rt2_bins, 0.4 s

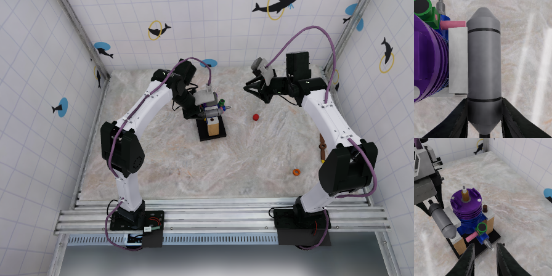R 396 -114 291, 40 80 -45, 89 -45 -1, 19. L 359 55 188, 9 -44 -89, -98 -18 -1, 27. Camera -174 2 945, 49 4 -87, 0 -100 -4

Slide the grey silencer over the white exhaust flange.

0 128 128 128 128 128 128 205 128 128 124 128 128 128 210
